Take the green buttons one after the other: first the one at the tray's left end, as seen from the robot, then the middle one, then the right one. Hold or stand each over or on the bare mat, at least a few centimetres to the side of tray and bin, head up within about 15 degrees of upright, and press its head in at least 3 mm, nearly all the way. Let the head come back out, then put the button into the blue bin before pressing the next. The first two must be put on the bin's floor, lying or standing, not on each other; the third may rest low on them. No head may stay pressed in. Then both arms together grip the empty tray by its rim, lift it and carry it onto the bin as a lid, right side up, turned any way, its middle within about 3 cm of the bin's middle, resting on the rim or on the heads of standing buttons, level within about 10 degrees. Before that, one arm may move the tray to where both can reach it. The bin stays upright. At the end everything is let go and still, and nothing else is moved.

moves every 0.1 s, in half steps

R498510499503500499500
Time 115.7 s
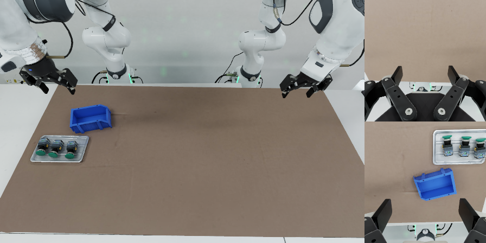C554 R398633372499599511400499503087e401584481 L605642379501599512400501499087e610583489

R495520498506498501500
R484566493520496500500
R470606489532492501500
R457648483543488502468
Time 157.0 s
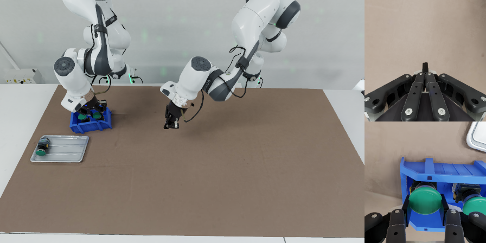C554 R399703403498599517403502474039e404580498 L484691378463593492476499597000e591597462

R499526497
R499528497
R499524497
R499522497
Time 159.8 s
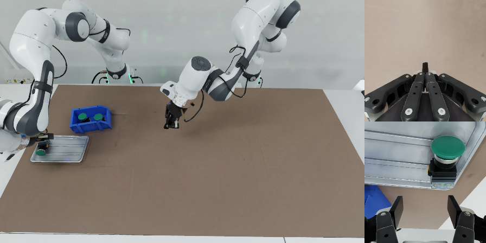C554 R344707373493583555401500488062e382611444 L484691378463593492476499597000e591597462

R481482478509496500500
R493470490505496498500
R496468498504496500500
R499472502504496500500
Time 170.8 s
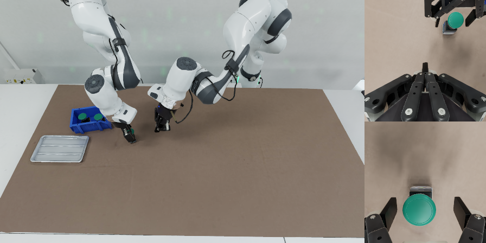C554 R444709379516598507538501407069e406586476 L474691373465593487463500593000e584602458

R481488513497502507460 L494500493
R483486512498502505460 L494500493
R487486509498502505460 L494502493
R490490507498500504460 L494502495
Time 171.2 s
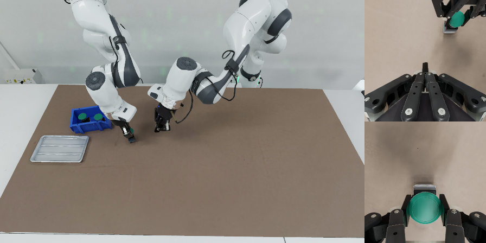C554 R442707380513599506537501407040e406585478 L474691373465593486463500593000e584602458

R497494503499500502460 L494502495
R500496500500500500460 L494502495
R503474499 L494502495
R503448497 L494502495
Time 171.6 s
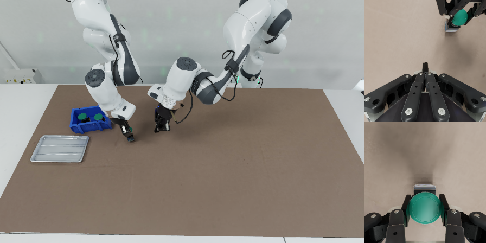C554 R441706381512599505537500407040e406584480 L474691373465593486463500593000e584602458

R503402499 L495502496
R504362500 L496502498
R492356507503516497490
R482368516502532495490
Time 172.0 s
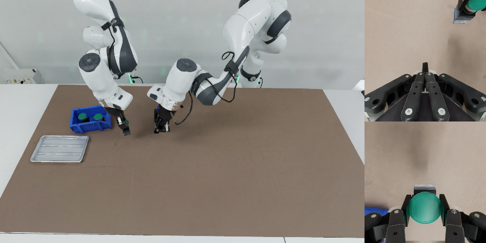C554 R439689381510599503533500406040e407582489 L473691372465593487463499593000e583603457

R458416534503556493490
R439456547503574493490
R425486558503586493490
R419498567501594492490
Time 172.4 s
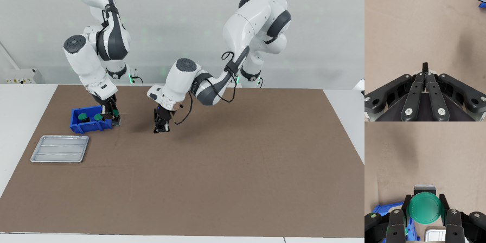C554 R428681387510599500496500400040e408580502 L473691372464592487463499593000e583603457

R419498567500596491490
R420496565497598492490
R421494563494598493490
R422492561494598493490
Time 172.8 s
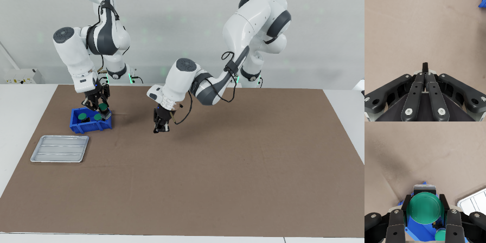C554 R415682395509599496452500412040e411581513 L473691372464592487463499593000e583603457

R423490559494596493490
R421490559494596493490
R425488554494594493490
R429488551493590492490
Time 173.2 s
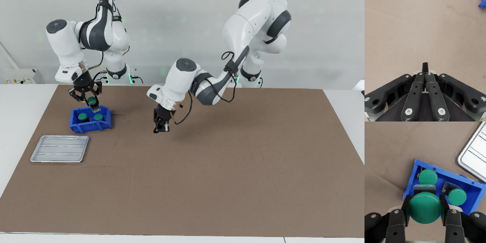C554 R398682406504600491412499453040e417584526 L473691372464593487463499593000e583603457

R450488537493570492490
R470488524493550492490
R494488508494528493490
R508488497494512493490
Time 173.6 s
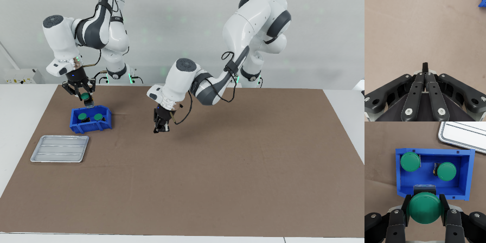C554 R391682411500599489403498477040e422587531 L473691373465593487463499593000e583603457

R518488490494504493490
R518488489494500493490
R519488487494500493490
R519488487494500493490
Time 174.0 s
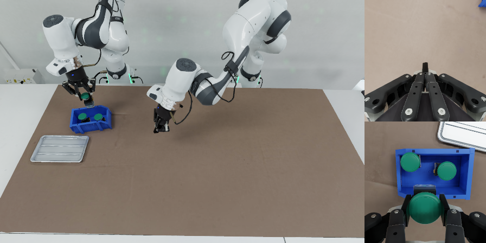C554 R391682411501599488402499479040e422587531 L473691373465593487463499593000e583603457

R516488490496498494490
R512490492
R510492493
R507494494
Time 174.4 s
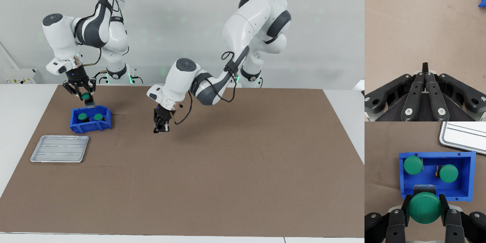C554 R392681411503599486402500480040e422588532 L473691373465593487463499593000e583603457

R506496496
R505498498
hold
hold
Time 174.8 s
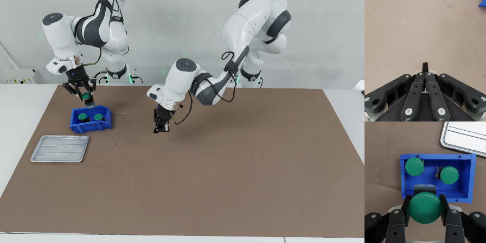C554 R393680410503599486402500478040e422588532 L473691372465593487463499593000e583603457

hold
hold
hold
hold
hold
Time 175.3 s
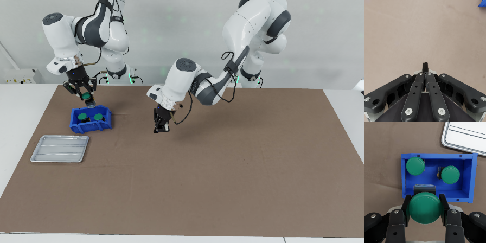C554 R393680410503599486402500478040e422587532 L473691372465593487463499593000e583603457

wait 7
R501504498
R502506496
R502514496500502500490
R504520495
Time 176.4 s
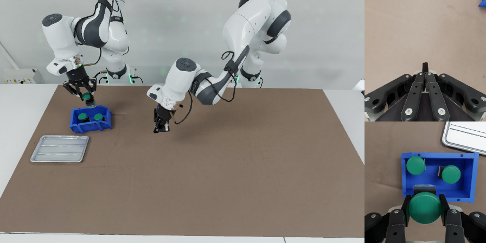C554 R393681411504599487402501478040e422587531 L473691372465593487463500593000e583603457

R502532496
R502540495
R500550496
R499556497
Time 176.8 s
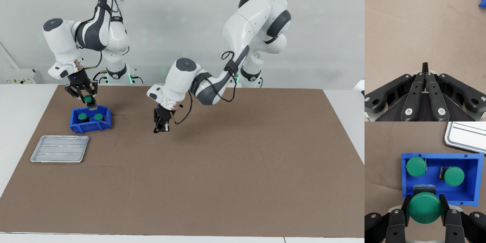C554 R393685410505599488402502478040e420586529 L473691372465593487463500593000e583603457

R498558499
R497558501
R499556502
R499554502
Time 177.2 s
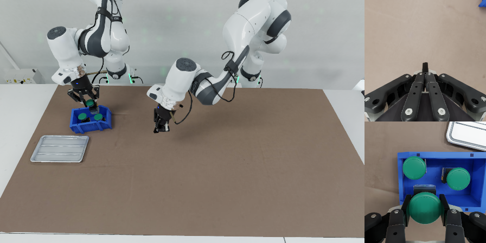C554 R393693410505599488402502479040e419585525 L473691372465593487463500593000e583603457

R499554502
R499554502
R499550502
R499546502
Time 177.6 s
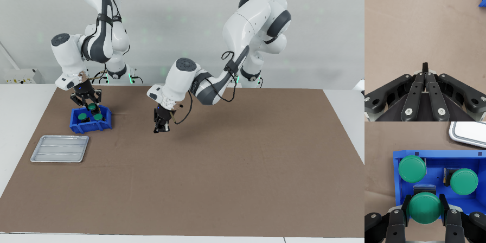C554 R394699410505599488402502479040e417583522 L473691372465593487463499593000e583603457

R497538501
R497534501
R497532501
R499530502
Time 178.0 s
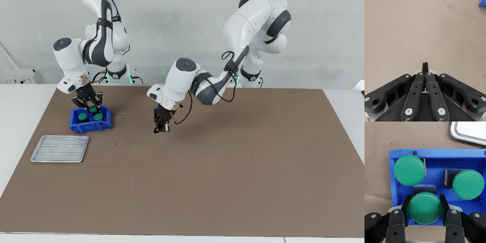C554 R393703410505599488402502479040e416583519 L473691373465593487463499593000e583603457

R499528502
R499528502
R499522502
R499516502
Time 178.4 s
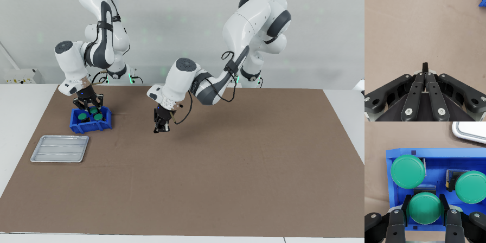C554 R393706410505599488402502479040e415582517 L473691373465593487463499593000e583603457

R499510502
R499508502
R498506504497500503514
R498504505498500504507
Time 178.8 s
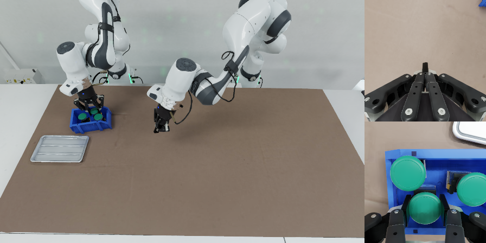C554 R394707409504599487402501479040e415582516 L473691373465593487463500593000e583603457

R498502505499500502507
R498500505
R497490503
R497478501
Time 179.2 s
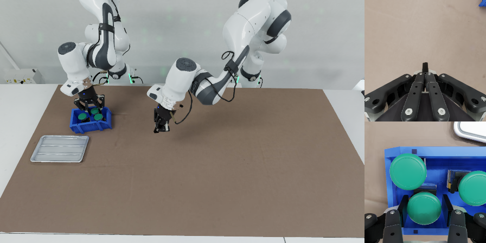C554 R394708410504599487402501479047e415582517 L473691373465593487463500593000e583603457

R497448501
R497418501
R494400499e535520562
R487396499e534520560
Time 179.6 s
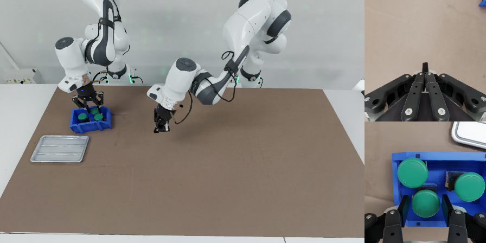C554 R394701409504599486402501479047e417583520 L473691373465593487463500593000e583603457

R454418479504506502500
R422444463506508501500
R382472436512512499500
R353490413517514497500
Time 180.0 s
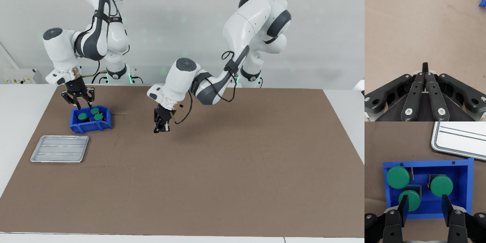C554 R388692405502599484402499482047e419584522 L473691373465593487463500593000e583603457

R339518394520514494500
R332538382522514490500
R330560377523514488486
R328572376522516490486
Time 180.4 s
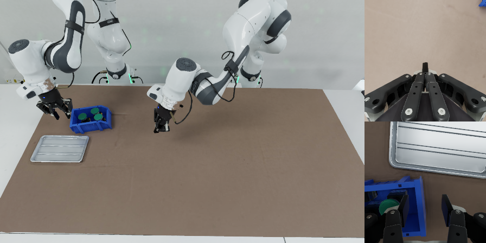C554 R363695390504599490401502490040e404581497 L473691373465593487463500593000e583603457

R329586379521516492487
R328598380521518492500
R347594396519518493500
R361588409518516495500
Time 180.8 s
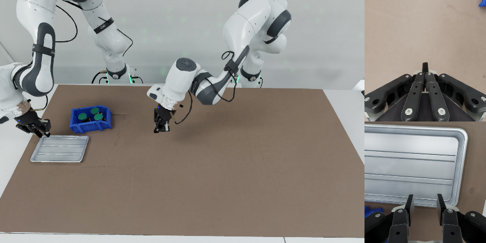C554 R343707373508600495400507496033e384588475 L473691373465593487463500593000e583603457

R397562440514514498500
R430534466513510501500
R455512488512508503500
R466498502511506505500
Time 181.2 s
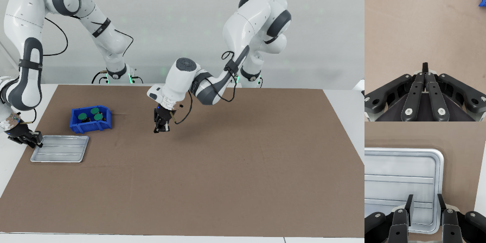C554 R335714366510599497400510499033e375595465 L473691373465593487463500593000e583603457

R472494509508506506500
R473498512508504506500
R475500513509504504500
R475500513509504504500
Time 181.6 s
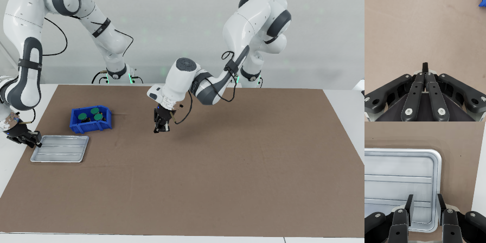C554 R334713366509600498400509500033e375595465 L473691373465593487463500593000e583603457

R476500509507504503500
R480502504505504502500
R488506501
R494508499
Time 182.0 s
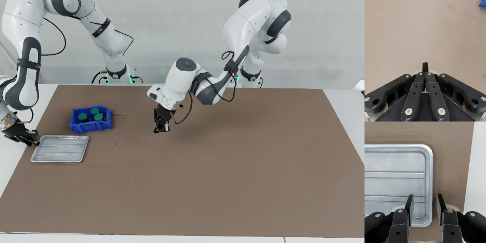C554 R332713368507600500400507502033e374596465 L473691373465593487463500593000e583603457

R499508497
R501504498
hold
hold
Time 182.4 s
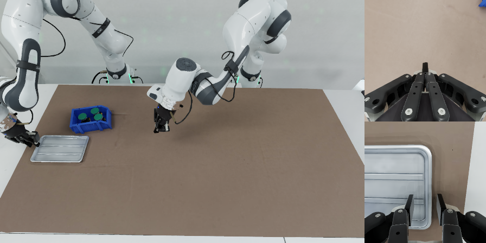C554 R332714367508600501400508502033e373597464 L473691373465593487463500593000e583603457

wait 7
R501506503
R503514503
R503532503
R503548503
R501550503
R499546497
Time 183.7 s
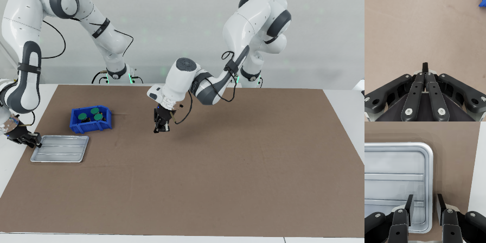C554 R332718368508600502400508502033e373598463 L473691373465593487463500593000e583603457

R499536497
R497528497
R497524497
R497522497
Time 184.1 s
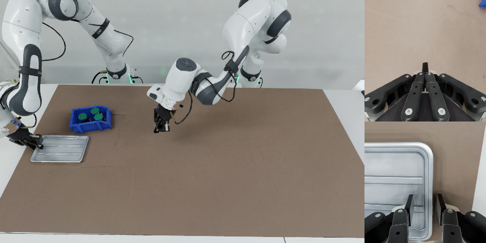C554 R332721368509600502400509502033e372599462 L473691373465593487463500593000e583603457

R499518497
R499516497
R499514497497500503466
R499514497497500503466
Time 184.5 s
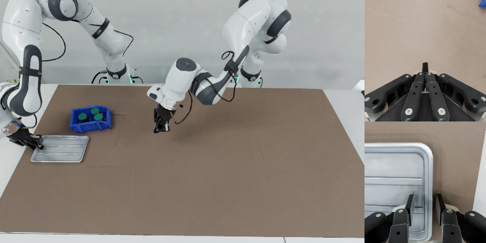C554 R332721368509600502400508502025e372599462 L473691373465593487463500593000e583603457

R499514497497500503467
R500512500497500503482
R502504501497500501488
R502496501497500501488
R502488496497500501488
R502480490
R512482474
R523482460497498501490
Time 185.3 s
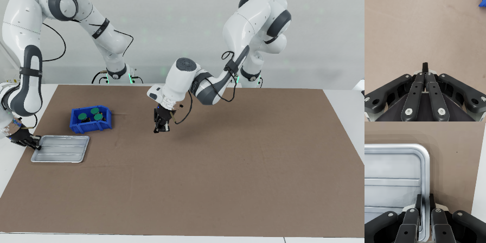C554 R332721367508600501400508501012e372599461 L473691373465593487463500593000e583603458

R556482449497494501490 L497502501501494498534
R585486444499490502490 L496506500503490499534
R614490451500486500490 L483518503509468500532
R632492461500484500490 L471530506517450501519
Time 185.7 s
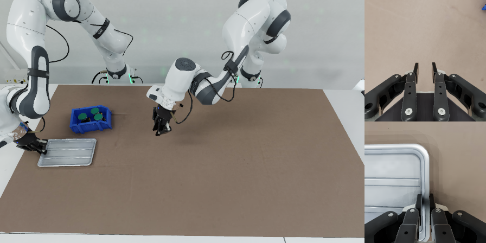C554 R342720361507600500400507497012e375599460 L473692372466593486457498590028e583603458

R640494473500482500490 L456542511522432499505
R643494486500482500490 L443550509526424501500
R642492501502480501490 L434556505530418501500
R641488513501480503490 L430560499530416501500
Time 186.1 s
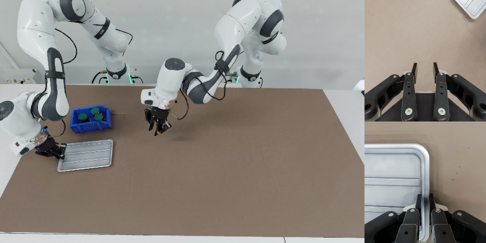C554 R366721355508600501401508486011e381598458 L469697376472595485423487562033e576606459

R639484523501480503490 L430564495532414501500
R643484534499482502490 L428566494532414501500
R637486538499482502490 L427566496532414501500
R627484540499484502490 L426566499532414501500
